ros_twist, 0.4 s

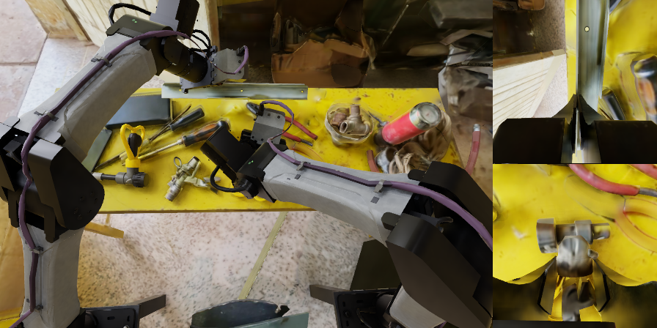R 344 -69 25, 66 -27 -70, -35 -94 3, 46. L 526 55 103, 33 -48 -81, -92 3 -39, 2. Camera 96 -5 613, 38 -4 -92, -5 -100 3

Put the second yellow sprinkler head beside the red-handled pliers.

right_twist: {linear: {x: 0.004, y: 0.000, z: 0.009}, angular: {x: -0.01, y: 0.01, z: -0.03}}
right_gripper: {position: 0.000}
left_twist: {linear: {x: 0.056, y: -0.066, z: -0.099}, angular: {x: -0.04, y: -0.09, z: 0.00}}
left_gripper: {position: 0.000}
